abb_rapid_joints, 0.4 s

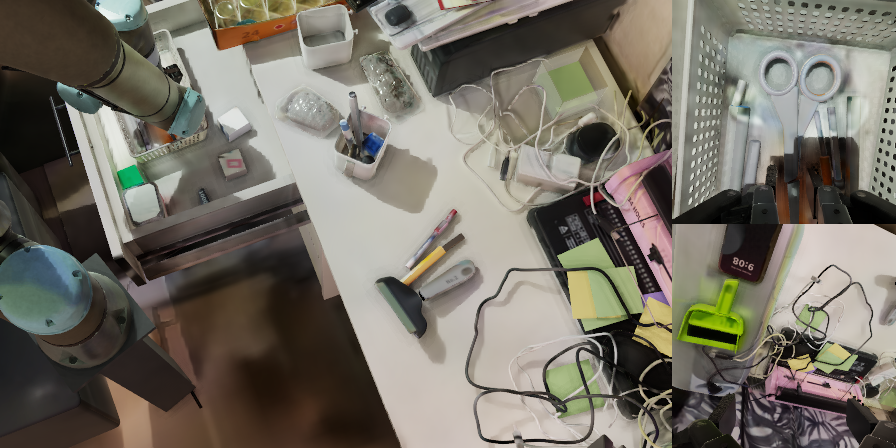R joints 44 -126 110 -95 -70 -41, 378 -368 433, 47 1 -88, 0 100 1, 88. L joints 114 -57 131 -161 -91 126, 329 599 -109, -4 -3 -100, 98 -19 -3, 26. Camera 115 -175 1371, 21 24 -95, 76 -65 0
T_ROB_R: MoveAbsJ [44.3,-126.0,109.9,-94.8,-70.0,-41.0], vmax, fine, tool0;
T_ROB_R: g_MoveTo 87.6;
T_ROB_L: MoveAbsJ [114.5,-57.2,131.1,-161.1,-90.5,126.0], vmax, fine, tool0;
T_ROB_L: g_MoveTo 26.3;

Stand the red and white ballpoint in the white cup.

T_ROB_L: MoveAbsJ [114.6,-65.9,130.5,-151.3,-90.7,126.4], vmax, fine, tool0;
T_ROB_L: g_MoveTo 24.7;
